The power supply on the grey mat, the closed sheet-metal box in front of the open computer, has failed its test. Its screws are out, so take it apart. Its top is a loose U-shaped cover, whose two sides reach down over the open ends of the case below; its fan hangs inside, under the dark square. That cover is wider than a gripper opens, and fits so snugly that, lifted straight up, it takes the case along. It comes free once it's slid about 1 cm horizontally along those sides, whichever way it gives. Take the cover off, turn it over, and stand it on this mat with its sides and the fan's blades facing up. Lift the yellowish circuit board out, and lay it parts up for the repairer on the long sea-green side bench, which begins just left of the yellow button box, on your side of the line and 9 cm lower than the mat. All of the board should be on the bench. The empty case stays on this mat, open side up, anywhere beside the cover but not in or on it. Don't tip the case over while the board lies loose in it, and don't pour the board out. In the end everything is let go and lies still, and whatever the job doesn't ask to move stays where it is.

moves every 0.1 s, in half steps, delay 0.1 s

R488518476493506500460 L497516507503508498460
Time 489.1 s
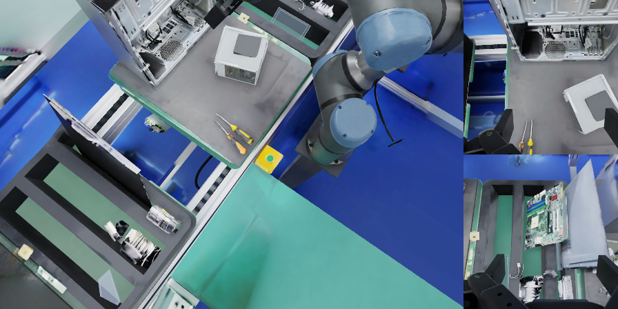C577 R573632475460586530560501580088 L489634357460587528561502579088

R475538451484512499460 L495532513506518498460
R460564416476520497460 L489558523509530496460
R452576401470524496460 L487572526511536495460
R447584390468526496460 L485584530514542492460
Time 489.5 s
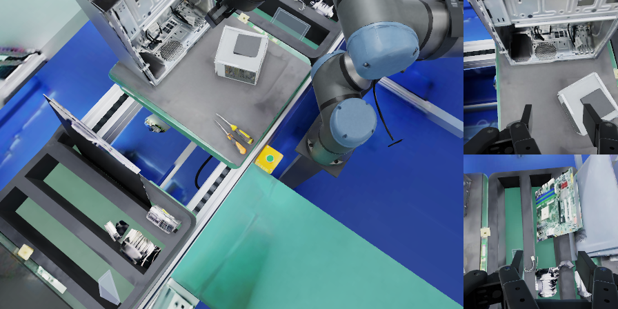C577 R569639465463590524567508574051 L488640360465586536570498571050

R447584390466526497460 L486586532517544493460
R446586389466526497466 L484588533517546493467
R446584389466526497482 L485588535515546494483
R443584388466526497493 L484588533515546494493
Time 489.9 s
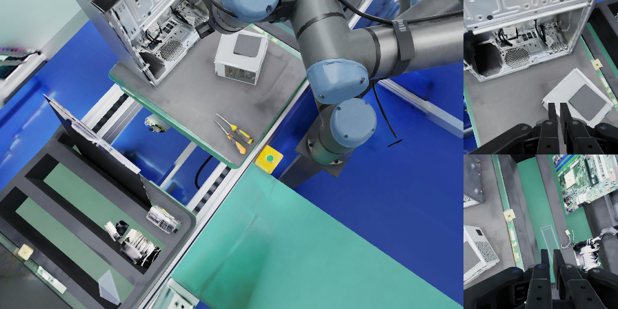C577 R559654445467594511578521559004 L485655366481583552587489549003

R446584389466526497500 L487588534515546494500
R446586389466526497500 L487588534516546491500
R446586389468526496500 L487588534514546492500
R445584387468526496500 L487586534514544492500
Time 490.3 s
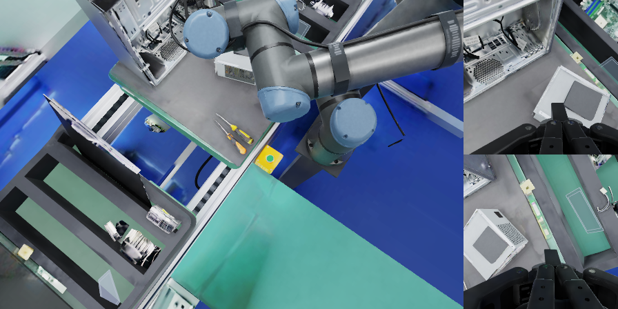C577 R549669425469595495587530539000 L483671371502578562596482521000

R445584387466526497500 L486584532515544494500
R446584389466526497500 L486584532517546493500
R446584389466526497500 L486586532517546493500
R446584389467526494500 L486586532515546494500
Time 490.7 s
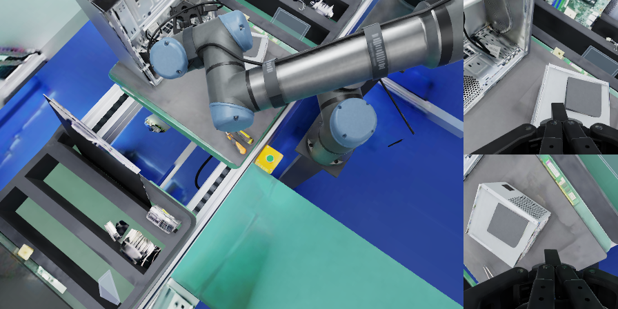C577 R539684405469593481592534517000 L480687377523571566597477491000

R446584389465526495500 L486586532515546494500
R447584390468526496500 L486582529514544495500
R448582392469526498500 L488580528514540495500
R458570410473522497500 L489564523511532495500
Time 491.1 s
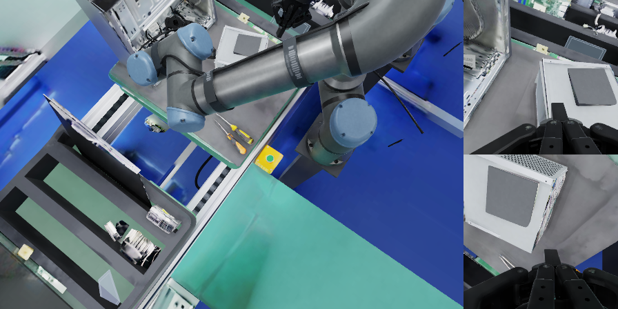C577 R529699385466588467594534495000 L478702383544564563589476462000

R465558427476518497500 L491550519509526496500
R482530461487508499500 L494526509505514497500
R492514481 L501512504502506499500
hold
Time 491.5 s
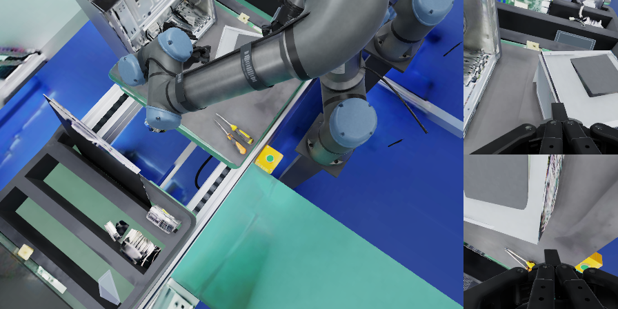C577 R523708373464584459593531481000 L476710386554559559583476449000

hold
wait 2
R502526503 L503524505
R506552508 L507550510
R506568513 L509568513
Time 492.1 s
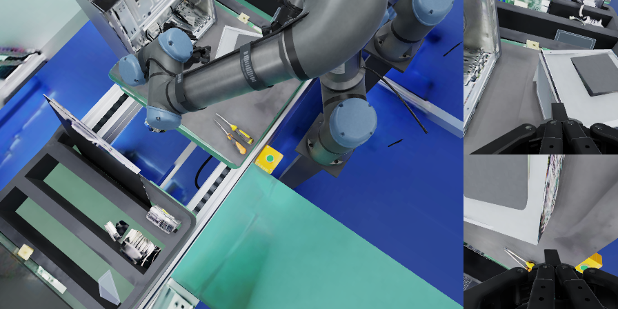C577 R523710373464584459593531482000 L477712386554560559583476449000

R505564514 L511566512
R495542511 L515544507
R490526510 L517526503
R481508508 L519510499
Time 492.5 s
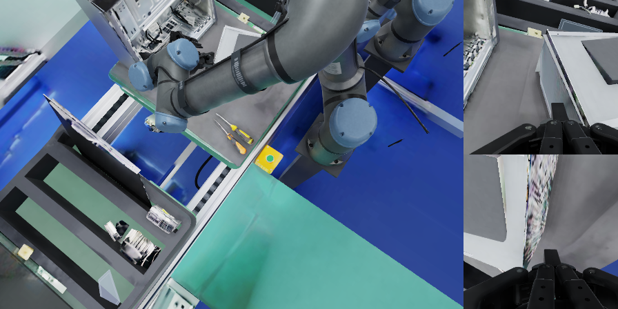C577 R524720375464584459593531482000 L479722388554560559582476449000

R480506507 L518506497
R486500505 L513502498
R494500502 L506500498
R495498503 L506500498
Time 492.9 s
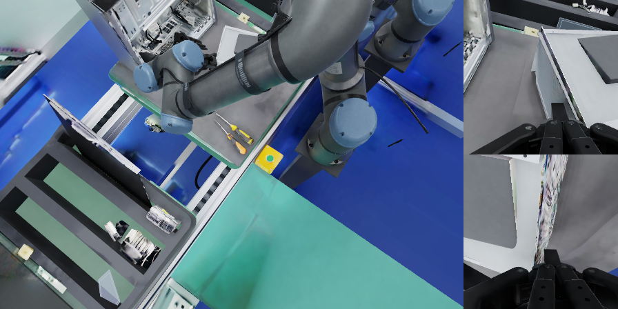C577 R522721376465584459593531482000 L481723387554560559583476449000

R495498503 L504500499
R495498503 L504500499
R495498503 L504500499
R495498503 L504500499
R495498503 L504500499
R495498503 L504500499
R495498503 L504500499
R495498503 L504502499
R495498503 L504502499
R495498503 L504502499
R496498505 L505500497
R496498508504498502500 L505500497499496498500
R496498512508492504500 L503502490499490498500
R498498518512486506500 L502502489500482497500
R495498523520480511500 L499500481500476497500
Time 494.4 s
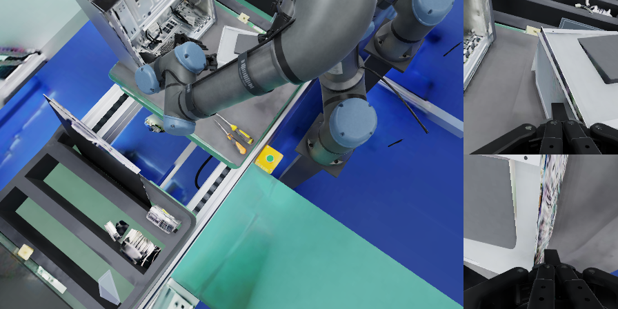C577 R522722377465585460594532486000 L481723387551560561585476452000

R492500527525474514500 L495500476499470496500
R488500528529472516500 L495500472499466496500
R487498526527470518500 L495502472501466494500
R482498523528470519500 L494500470499466496500
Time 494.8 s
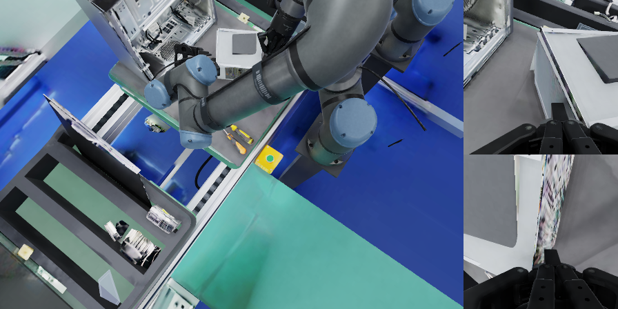C577 R521722382465588467592540507000 L480723382540559570592475469000

R478498521527470520500 L491500470499466496500
R474500518526470523500 L489500466500466497500
R471500518525470524500 L490500465502466496500
R466500514524468527500 L489500464502466496500
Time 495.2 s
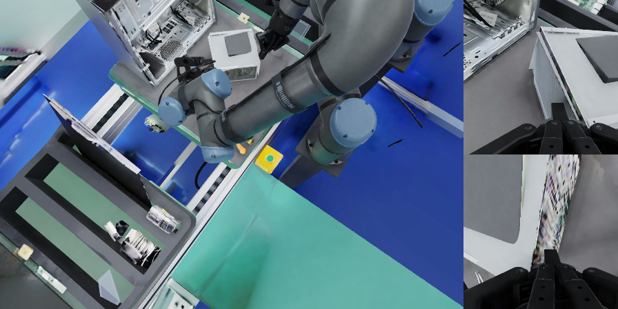C577 R518723385459588475583547531000 L477723377525558577596473489000

R465502513522468528500 L488500462501466494500
R460502509521468529500 L486502463502466496500
R456502507519470531500 L487502460502466496500
R452502505515470531500 L484500460502466496500
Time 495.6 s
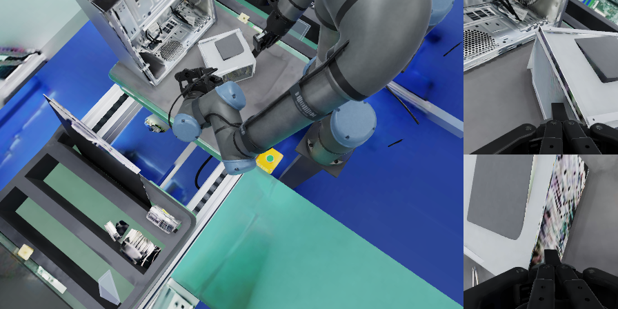C577 R512723388450584478566554552000 L475723370510557581595471509000

R500500500500500500500 L500500500500500500500
R500500500500500500500 L500500500500500500500
R541486496490520483500 L513504518
R528488495492514489500 L512500524500508500500
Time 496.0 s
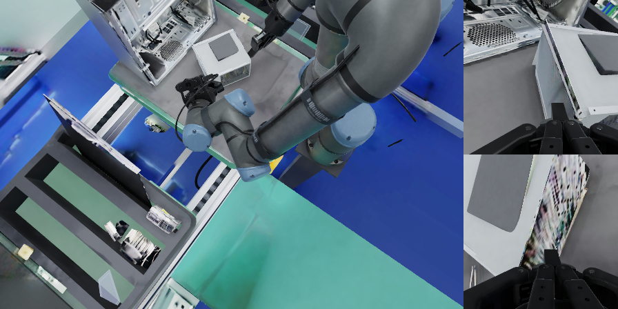C577 R511723388447582477562556556000 L474723366502557582593470519000

R508498501 L503502508
hold
hold
hold
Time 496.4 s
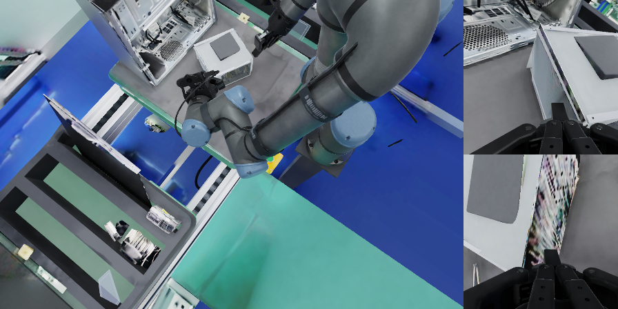C577 R513722387449583477565555553000 L474724368503557582594469517000

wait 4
R498502504504500509500 L500500503500504500500
R495504506511502519500 L499500506502508499500
R493508510518502532500 L495498506502512499500
R489510513521504539500 L495498506502510499500
R491510511519504538500 L496498505500508500500
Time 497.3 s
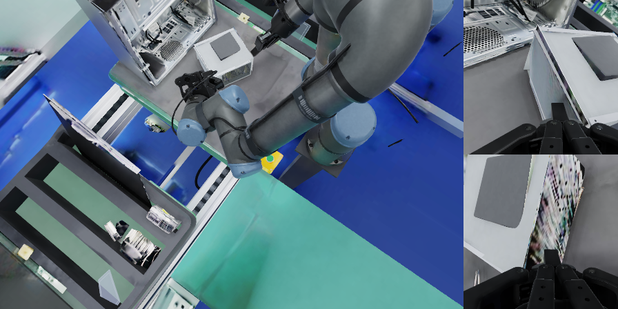C577 R512723389437576483557560556000 L474724369508556583594468512000

R493508510518504532500 L501500504
R492506503510502517500 L502500503
R489504498505500511500 L505500504
R492502496 L505500504
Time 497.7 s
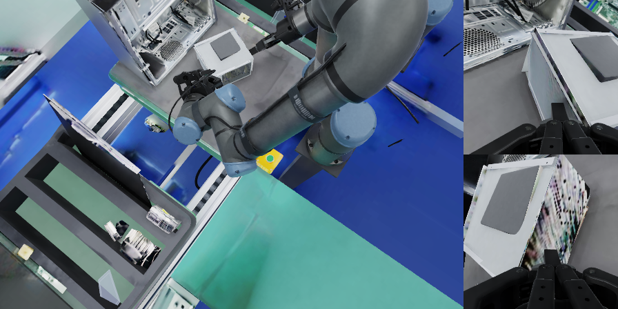C577 R510724390424565491548564561000 L474724370510556582594468510000

R495500496
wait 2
R498500497500498500500 L500498497
R492498496500496500500 L499496496502498499500
R485496493500490500500 L495494486502492499500
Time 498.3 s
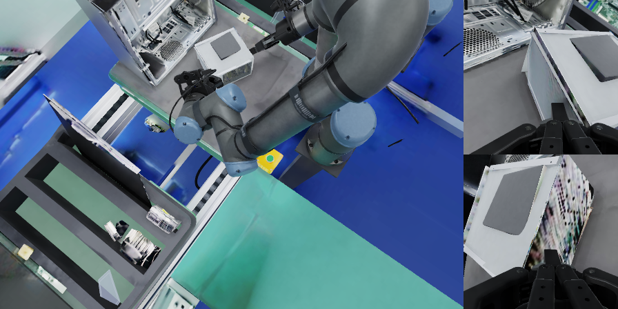C577 R509724390424564491546564561000 L474724370510556582594468510000

R478496493500486500500 L493494480500486500500
R473496492500480500500 L490496473500480500500
R469498490500478500500 L489498471500478500500
R466498490500476500500 L488500469500476500500
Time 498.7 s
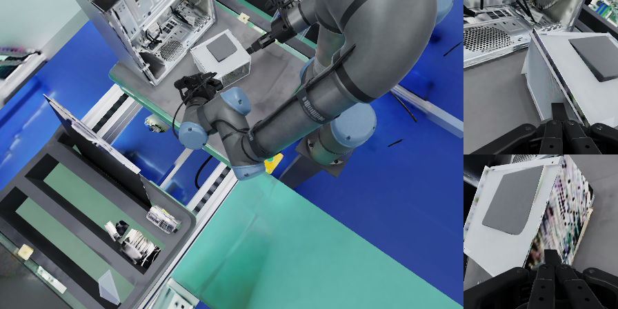C577 R506724390425564484541564565000 L473723366503556583593469518000

R466500490498476501500 L489500471499478498500
R466498490498476501500 L489500471499478498500
R466500490498476501500 L489498471502478499500
R469498490500480500500 L492498474500478500500
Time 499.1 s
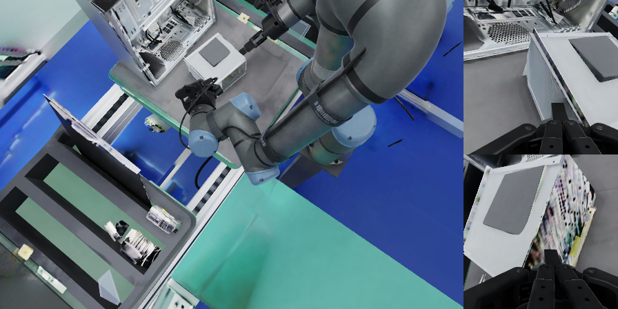C577 R500723388428564473531564570000 L470723361491556582590468531000

R471500491500482500500 L491498477500480500500
R480500492500488500500 L494500485500486500500
R485500493500490500500 L497500490502492499500
R494500495 L499500496
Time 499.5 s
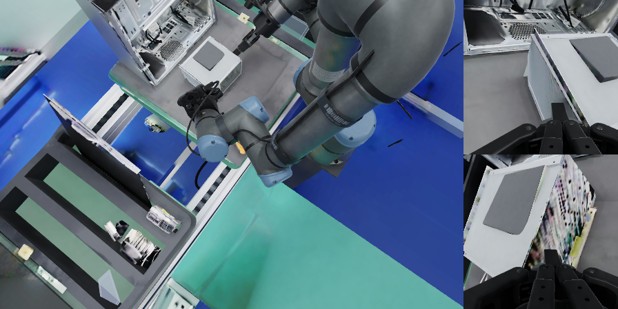C577 R495723387431564466524564573000 L469723357482556581586468541000

R497500495
R499498496
R499498496
R499498496
R499498496
R499498496
R499498496
R499498496
R499498496
R499498496
R499498496
R499498496
R499498498498496501500 L504500502500496500500
R498498501498494501500 L508500504
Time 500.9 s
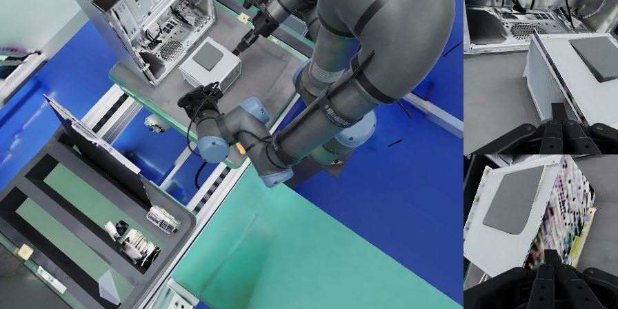C577 R495724387432565465523564574000 L469723357482556581585468542000

R499500506498492501500 L511498505500492500500
R501500504500492500500 L512498504500492500500
R504500499 L513498501500494500500
R507498493 L512500496
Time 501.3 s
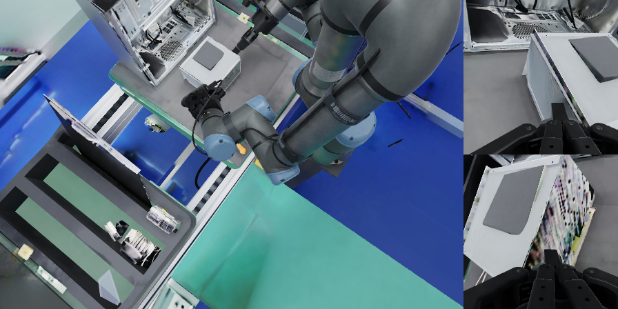C577 R495724389433564463520564574000 L471723357478556580583468545000

R511496485 L514500492
R516496481 L516500488
R518496480 L518498487
R516496481 L518500487
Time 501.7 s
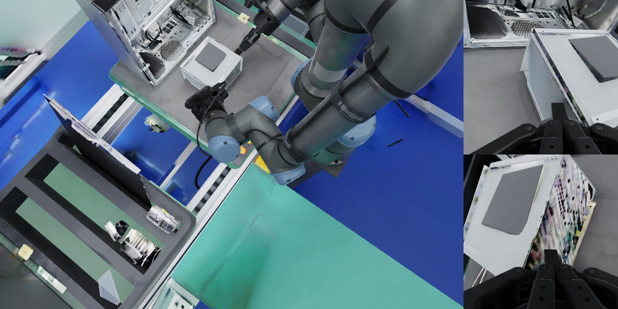C577 R497724387434565463520564575000 L473723356478556580583468545000

R510498486 L513500494
R503498490 L508500497
R501496494
R501498494
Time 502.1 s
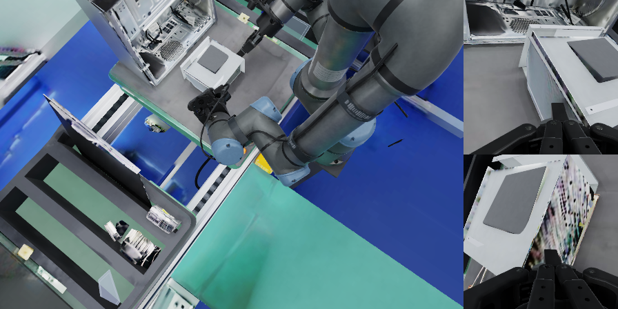C577 R499724386434565463520564575000 L474723354477556580583469546000

R501498494
R499498496
R499498496
R499498496
R499498496
R499498496
R499498496
R499498496
R499498496
R498482494 L501484502
R498466494 L501468502
R498444494 L501448502
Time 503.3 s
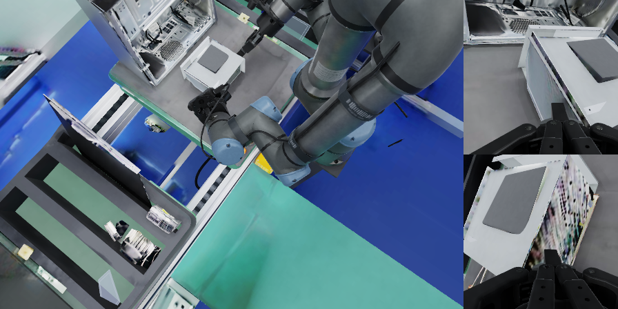C577 R499722386434565463520563575000 L475721354478556580583468546000

R498436494 L501440502
R498414494 L501418502
R498398494 L501402502
R498398494 L501404502
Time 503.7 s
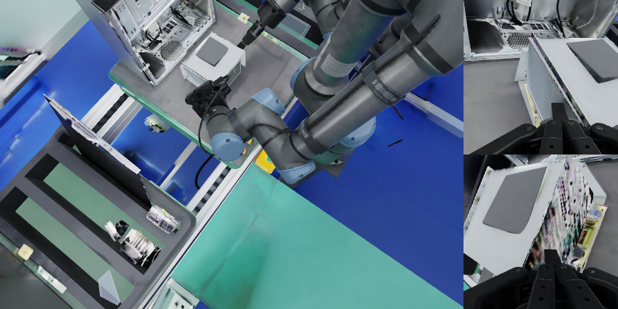C577 R499710386434565463520563575000 L475709354478556580583468546000

R498414494 L503418500
R499452496 L504456502
R498476494 L504480502
R498496494
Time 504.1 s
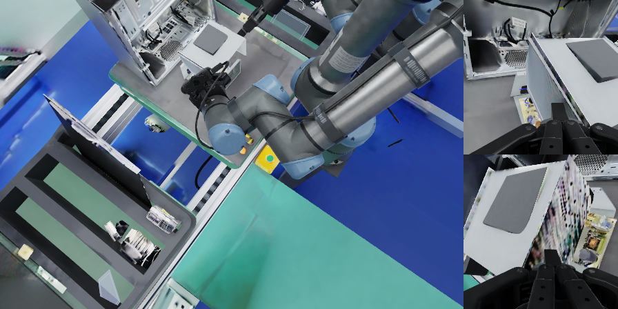C577 R499698386434565463520563575000 L475696354477556580583469546000

R498496494
R498496494
R498496494
R498496494
R498496494
R498496494
R498496494
R498496494
R498496494
R498496494
R513482501491498491500 L516486508495500489500
R526466506486498483500 L529470514489500481500
R546442514476500470500 L548448523478500469500
R553432516473500465500 L557440526473500465500
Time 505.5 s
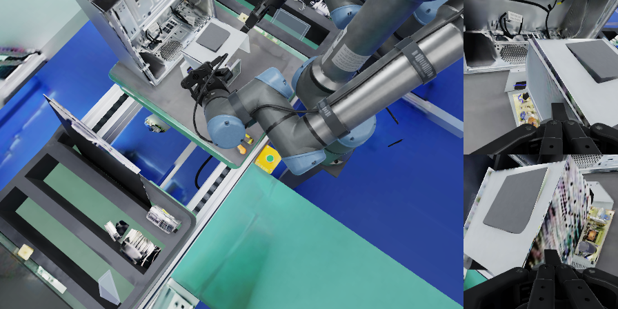C577 R502695387439567459524566571000 L478693355482561577581464547000

R559426522471500462500 L562436529469500460500
R558430523469498463500 L562438529471500459500
R555446522469498463500 L560454529471500459500
R551460520468500461500 L558468527471500459500
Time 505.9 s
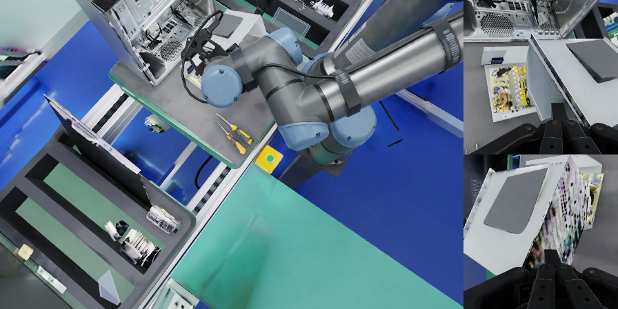C577 R513683392456572447541569559000 L488682360499577564571455555000

R545484519471500462500 L553492526472500461500
R544496520471500462500 L550504526473500458500
R541506520471498462500 L547514525473500458500
R543508519469498460500 L547514525471500459500
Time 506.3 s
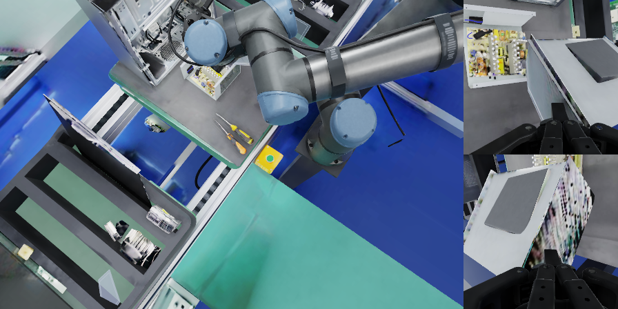C577 R522681396473570433558567546000 L497681364519585550559450563000

R541510520469498460500 L547514525471500459500
R541510520469500460500 L547514525471500459500
R539510521471500462500 L547514525471500459500
R539510521471500462500 L547514525472500461500
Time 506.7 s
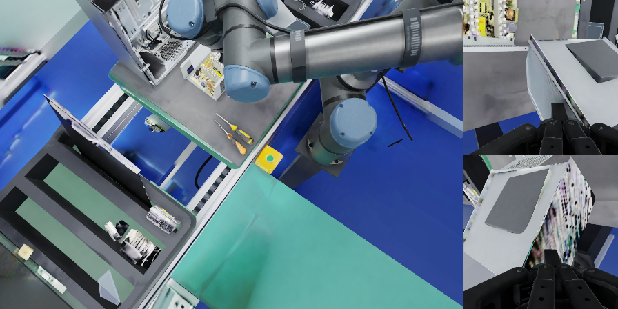C577 R530683400490561421574557535000 L505684369541585534546449573000

R539514521471500462500 L547518525472500461500
R537518521471500462500 L545522525472500461500
R523546515476500470500 L531548520478500469500
R508572511483500480500 L516572516484498477500
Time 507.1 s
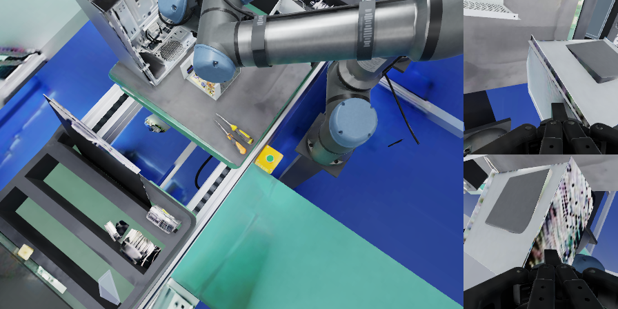C577 R538687404504547412587543526000 L513688373561577519534453582000

R496594505490500490500 L503594510492498486500
R492596503493500493500 L499596508493500490500
R491584501494500495500 L497586507498500494500
R491574501495502496500 L499574506497500495500
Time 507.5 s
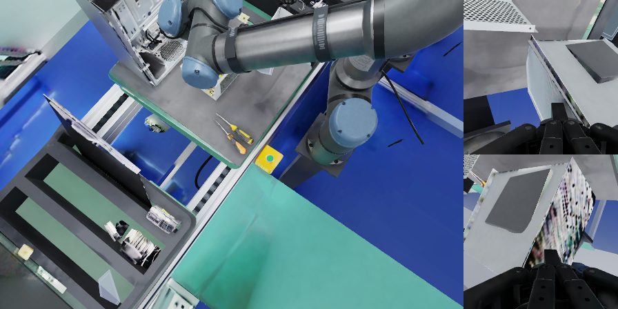C577 R538702406507541409590537524000 L513703374567573515530456585000

R494548499 L501548504
R496532498 L502530503
R498518497 L504518502
R496518498 L504520502
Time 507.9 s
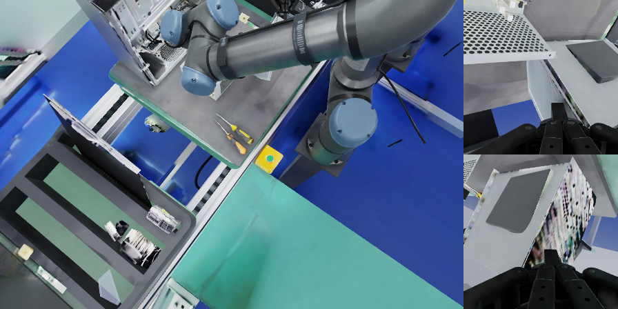C577 R537711406507539408590536523000 L513712374568572514529456585000

R496512498 L502512503
R496504498 L502504503
L502498503
L502498503
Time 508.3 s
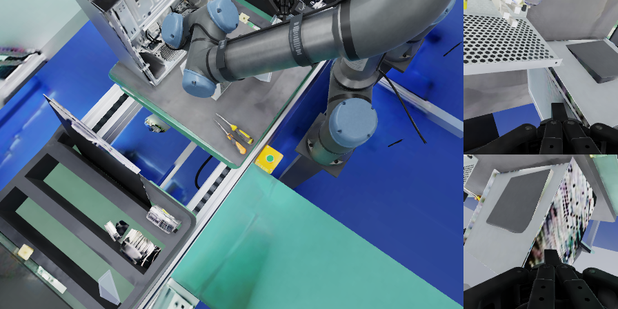C577 R537713406507539408590536523000 L513714374568572514529456585000

L502500503
L502500503
L502500503
L502498503
L502498503
L502498503
L502498503
L502498503
L502498503
R506498508 L498498497
R514496520 L492496489
R518486522510498503500 L485492482
R513480515520496508500 L479490478501500504500
R511466509535496515500 L478480479501500512500
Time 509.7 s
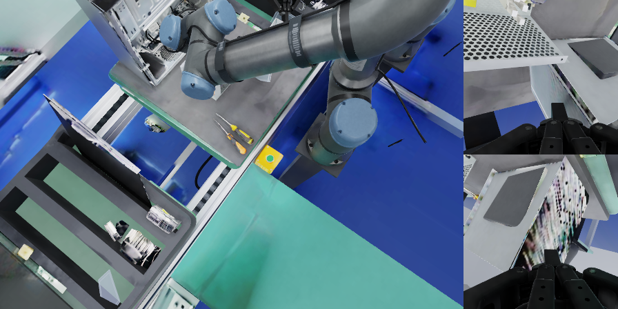C577 R539712409507542409590537524000 L512713373569571514529456585000

R513460505541496520500 L475472481501502519500
R516448506551494523500 L470462482501502526500
R516446506555492525500 L465458481501502529500
R514458500558492527540 L458468488501502536540
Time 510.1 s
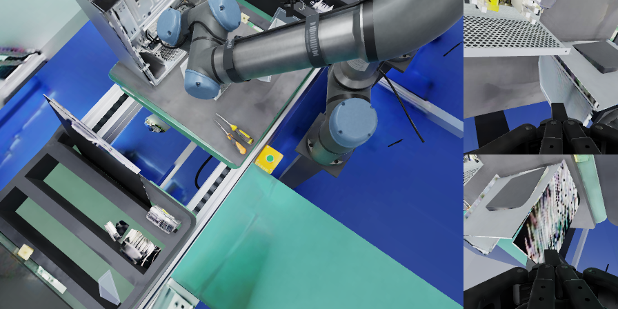C577 R542704411503565424584539537000 L507708369560579514534459584000

R511474492560494529540 L454480498501504539540
R509492481558494527540 L454496511501504543540
R508498477558494527532 L454500515501504543540
R507504475558492527519 L457506518501504543538
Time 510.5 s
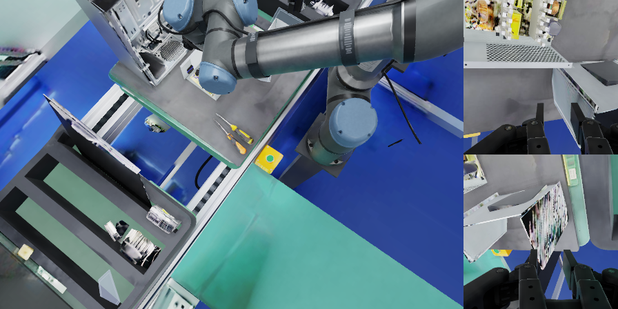C577 R544699409492588453576536555034 L499705369539591513545468583035

R507502475558492527506 L456506517500504542525
R507502475558494527500 L456506517500502542512
R506502474558494527500 L454504518503502542500
R506502474560494529500 L457504518502504540500
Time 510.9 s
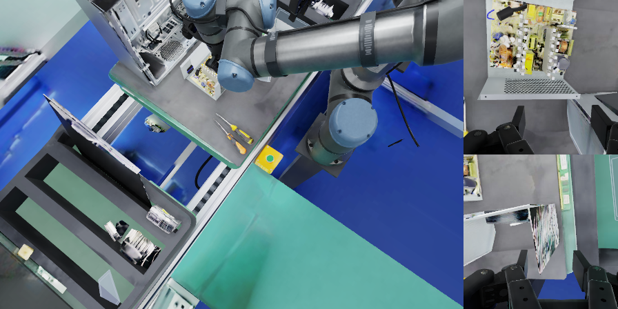C577 R545700405478597487568525569046 L491707373514598513554481582067

R506500474558492527500 L458504517502504540500
R505500477555494525500 L463504514500502534500
R505500479551494523500 L466502511500502532500
R504500482540496518500 L473500510500502524500
